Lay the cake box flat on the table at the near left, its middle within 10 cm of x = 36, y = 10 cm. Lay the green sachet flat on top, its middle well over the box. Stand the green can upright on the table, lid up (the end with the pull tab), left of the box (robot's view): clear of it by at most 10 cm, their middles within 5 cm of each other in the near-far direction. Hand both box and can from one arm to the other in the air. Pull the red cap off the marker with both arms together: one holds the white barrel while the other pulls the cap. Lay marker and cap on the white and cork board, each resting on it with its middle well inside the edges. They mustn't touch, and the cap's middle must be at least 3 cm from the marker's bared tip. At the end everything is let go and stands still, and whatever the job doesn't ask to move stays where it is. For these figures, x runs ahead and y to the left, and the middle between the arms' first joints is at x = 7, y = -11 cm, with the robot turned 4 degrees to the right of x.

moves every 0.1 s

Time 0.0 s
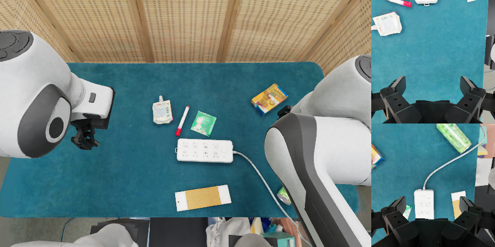C568 R563642292500600499494499400085e554556174 L438639304499600502491502400085e428556185

R504506509501498500500
R508512517501495501500
R516526534502490501500
R523539548501485502500
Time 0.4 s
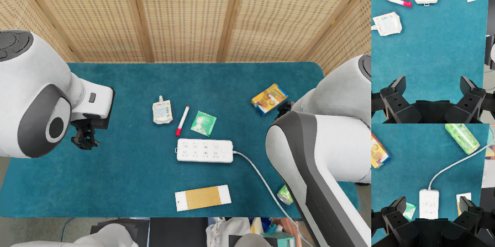C568 R564643297499600505499505400085e554555178 L438639304499600502491502400085e428556185

R530551560501482502500
R533558567500480501500
R534559572499479501500
R532558575500479501500
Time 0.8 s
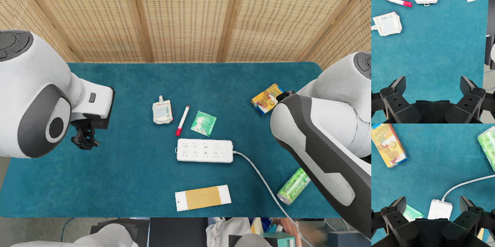C568 R574657314496599509518510402085e558549200 L438639304499600502491502400085e428556185

R531557577500479501500
R530556578502480501500
R530556577502480500500
R531556577503480500500
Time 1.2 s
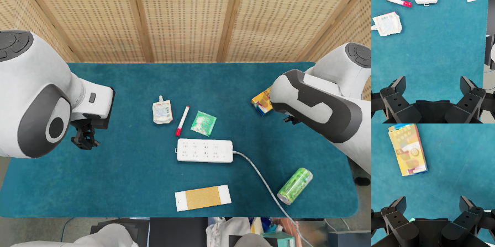C568 R583671335493599512537514408085e561550229 L438639304499600502491502400085e428556185

R531559575503481500500
R531561575503483500500
R531564568502488500500
R529567563501492500500
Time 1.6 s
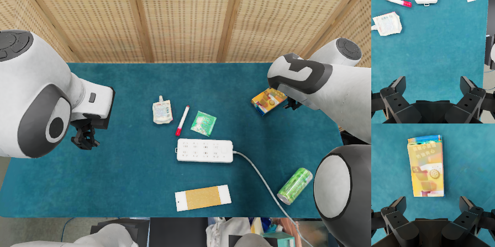C568 R591686354491599515551517415085e562560253 L438639304499600502491502400085e428556185

R522559551500495500500
R517551542500497501500
R510533528
R505518518
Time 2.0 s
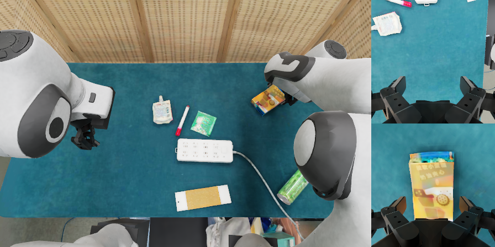C568 R596700364492599513553516416085e565570267 L438639304499600502491502400085e428556185

R503508511
R501504507
R500504505
R500505503
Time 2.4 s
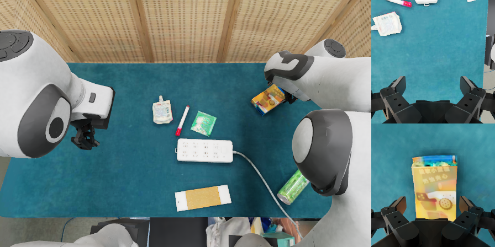C568 R597700366492599514553516417085e565571268 L438639304499600502491502400085e428556185

R500505502
R500506502
R500506502
R500506502
R500506502
R500506502
R501505502
R501505502
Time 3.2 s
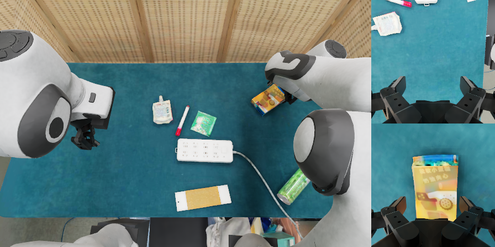C568 R597700366491598515553517417085e566572268 L438639304499600502491502400085e428556185

R501504502
R500503502
R499502502
R499501502
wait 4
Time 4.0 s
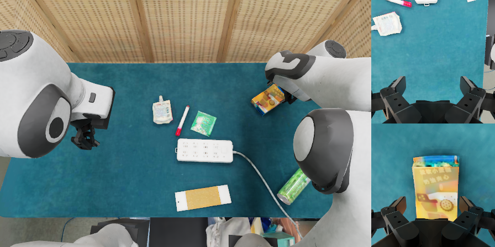C568 R597701366490598515553518417085e566572269 L438639304499600502491502400085e428556185

hold
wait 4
R500507497499499500500
R500514495499498500500
R501522495
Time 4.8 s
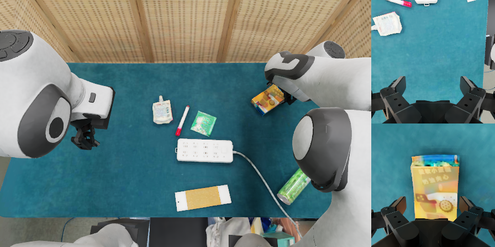C568 R597703365490599514554517418085e566573270 L438639304499600502491502400085e428556185

R501527496
R500523502
R498517508
R496509512501500498500
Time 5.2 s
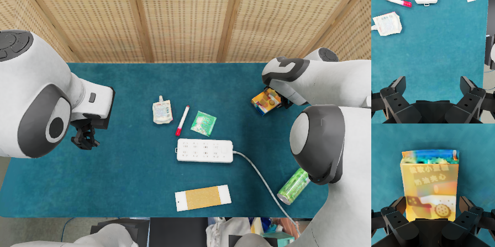C568 R596710365489599512555516418085e567576272 L438639304499600502491502400085e428556185

R495505514501500497500
R497505511498500495500
R499507508495501493500
R500509504493501492500
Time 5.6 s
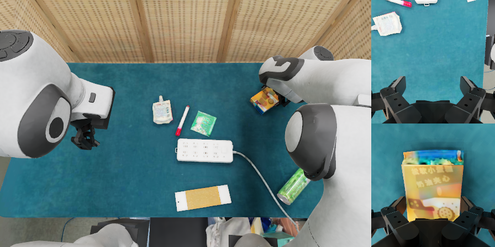C568 R594711367490599511556515418085e566579274 L438639304499600502491502400085e428556185

R501510503491501491500
R502512502491501490500
R503513501490501490500
R503511501493501491500
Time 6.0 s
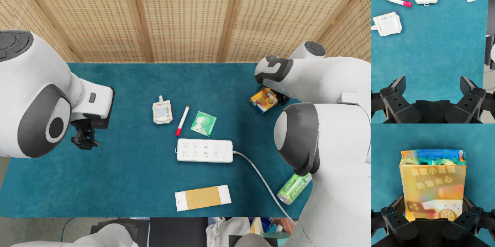C568 R594713368494600503557506418085e563581277 L438639304499600502491502400085e428556185

R503508501495502493460
R503506501497502494460
R503504500498502494460
R503506499498501494460
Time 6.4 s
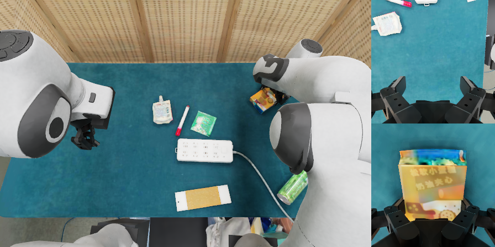C568 R594714368496600501557503418077e562583278 L438639304499600502491502400085e428556185

R504506499498501495460
R504506499498501495460
R504506499498501495490
R504506499498501495490
R504506499498501495490
R504506499498501495490
R504506499498501495490
R504506499498501495490
R504506499498501495490
R504506499498501495490
R504506499498501495490
R504506499498501495490
R504506499498501495490
R504506499498501495490
R503490499498501495490
R503474499498501495490
R500448497498502495490
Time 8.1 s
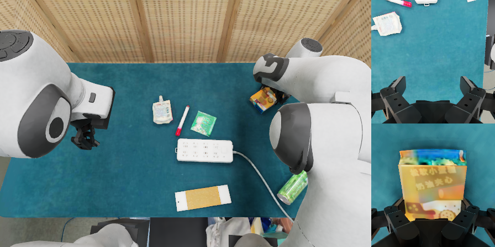C568 R594712369496600500557503418077e562582277 L438639304499600502491502400085e428556185

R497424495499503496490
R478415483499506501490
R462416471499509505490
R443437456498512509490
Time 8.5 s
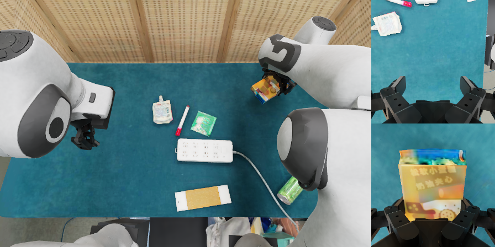C568 R588691369492600500554505416076e561572269 L438639304499600502491502400085e428556185

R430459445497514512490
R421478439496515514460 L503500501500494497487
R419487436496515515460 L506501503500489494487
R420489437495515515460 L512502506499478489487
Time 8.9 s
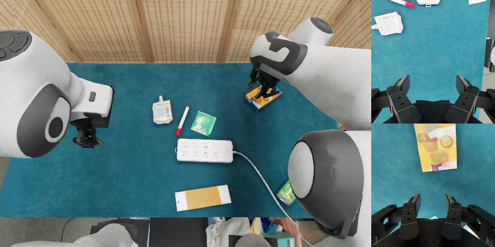C568 R565684357475597499542510410032e558563258 L439639304501600502496502400072e428556185

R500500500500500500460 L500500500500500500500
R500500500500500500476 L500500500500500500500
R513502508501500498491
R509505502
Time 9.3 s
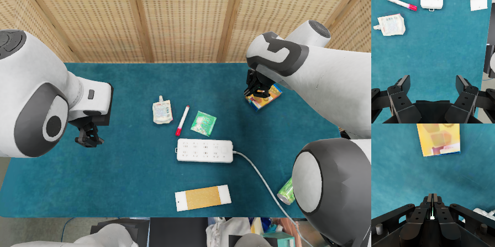C568 R560683356471596500540512409001e557561256 L439639305503600502499502400072e428556185

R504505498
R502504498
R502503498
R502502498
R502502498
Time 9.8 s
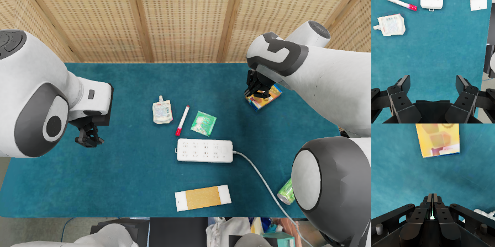C568 R561683356471596500540512409001e558561256 L439639305503600502499502400072e428556185

R517504505502498495540
R533506513505495492540
R557511524510492486540
R577516531513489481540
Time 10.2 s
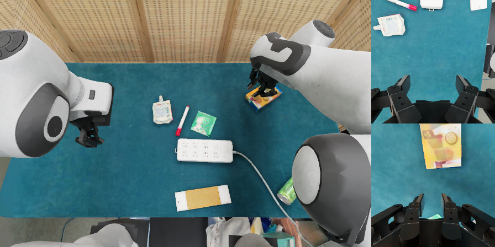C568 R569684361477597505545516412035e559563258 L440639305503600502498502400072e428556185

R576532530511490482540
R568547527508492485540
R548552519504495489531
R532551514502497492518
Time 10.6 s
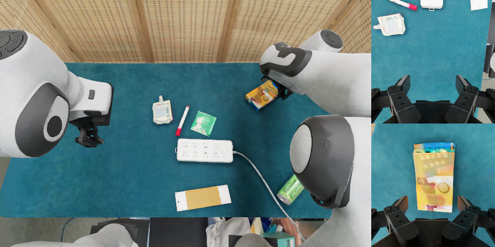C568 R588695367488599512553517417082e562569266 L439639305503600502499502400072e428556185

R516534510501498495506
R506516509501498496500
R502502507502499497500
R501495505502499498500
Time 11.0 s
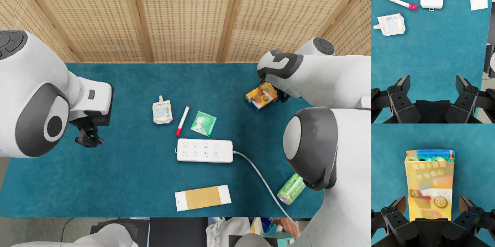C568 R590703368490599512554515418085e563574271 L439639305503600502499502400072e428556185

R502495503
R502496501
R502497500
R502497500
R502497499
R503497499
R503497499
R502497499
R502497499
R502497499
R502497499
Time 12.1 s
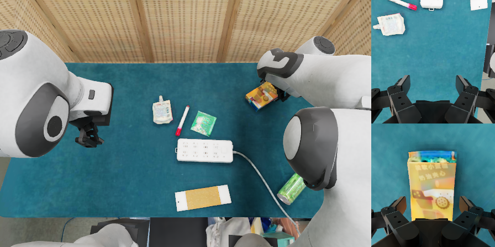C568 R590702369490599512555516418085e563574271 L439639305503600502499502400072e428556185

R502497499
R502498499
R501498497
R501498497
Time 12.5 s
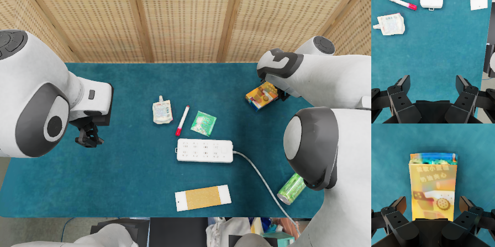C568 R591702370491599513555516418085e564574271 L439639305502600502499502400072e428556185

R501499496
R501499496
R500499496
R500499496
R500499496
R500499496
R501506497
R501514497500502499500
R501522497
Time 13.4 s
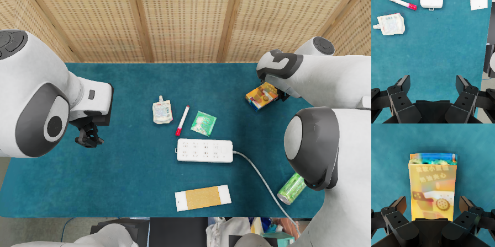C568 R591703369491599513555516418085e564574271 L439639305502600502499502400072e428556185

R501528498
R499524503
R496518508
R495512511499502499500
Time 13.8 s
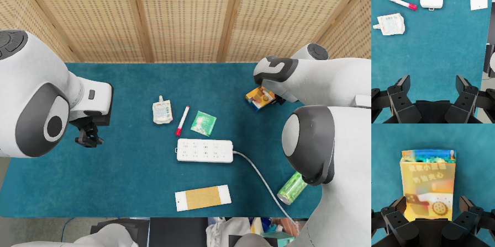C568 R590708369492599513555515418085e564577273 L439639305502600502499502400072e428556185

R495509514498502498500
R497510513495503496500
R498513511492503495500
R499515508491502495500
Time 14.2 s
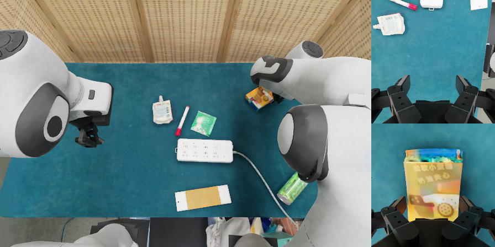C568 R589710370494599510555512418085e563579275 L439639305502600502499502400072e428556185

R500516507491502494500
R502516506490502493500
R502515506490502493500
R502513505493502494460
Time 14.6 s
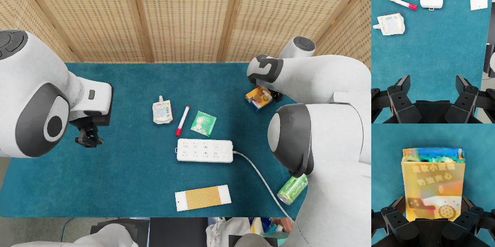C568 R589712371498600503556503417084e561581277 L439639305502600502499502400072e428556185

R502511505495502495460
R502509505497503496460
R502511503497503497460e492512509
R502511503497503497460
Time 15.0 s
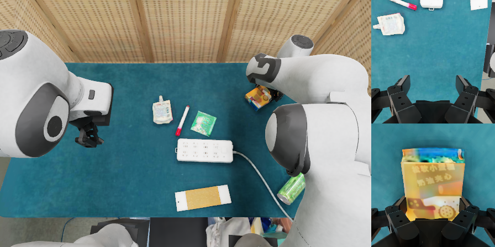C568 R589712371499600502556502417077e560582278 L439639305502600502499502400072e428556185

R502511503497503497460
R502511503497503497490
R502511503497502497490
R502511503497502497490
R502511503497502497490
R502511503497502497490
R502511503497502497490
R502511503498502498490
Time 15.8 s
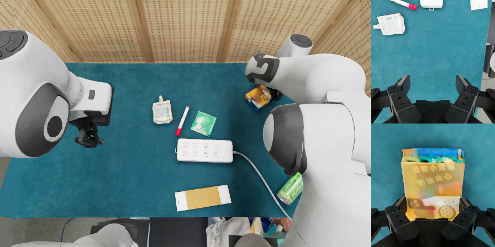C568 R589711371500600500556501417077e559582278 L439639305502600502499502400072e428556185

R502511503498502498490
R502511503498502498490
R502511503499502498490
R502511503499502498490
R502511503499502498490
R501496503499502498490
R501480503499502498490
R498455502499503499490
R494430499499503500490
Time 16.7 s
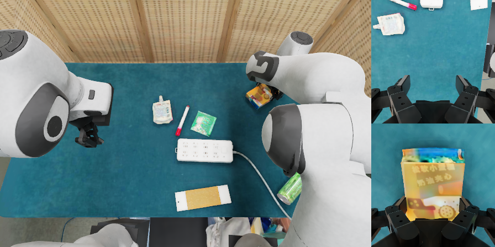C568 R589708372501600500555500417077e559581277 L439639305502600502499502400072e428556185

R476419487499506504490
R459417475499508508490
R441437459498511513490
R429458446498513516490
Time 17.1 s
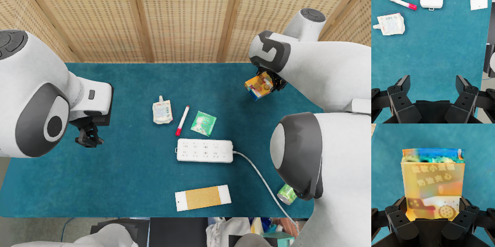C568 R580687370494600500549503413077e557570267 L439639305502600502499502400072e428556185

R421476439497514519490
R418485437497514520490
R418486438497515520490 L503500502500494497500
R420484440497515520490 L507501503499487494500
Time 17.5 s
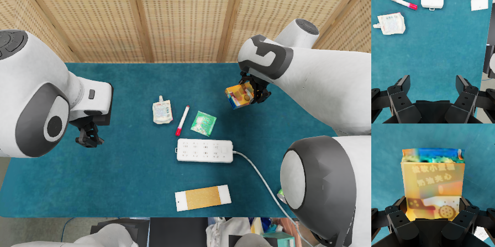C568 R556684355476597497537507408077e554561256 L439639305502600502502502400072e429556185

R421481442497515519490 L514502507498476487500
R422480443497516519490 L520503510496467481500
R423480444496516519490 L523504514494461477500
R424481444496515518490 L522505517492458475500
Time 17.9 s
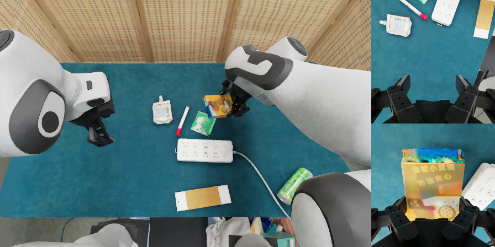C568 R532681341457590497523508403077e553556246 L445639305517599501533495406072e429556186

R425482444495515518490 L522505520489457475500
R426482445495515518490 L522505522487457475500
R428482446494514517490 L522504523484457475500
R431482448494514517490 L522503524482458475500
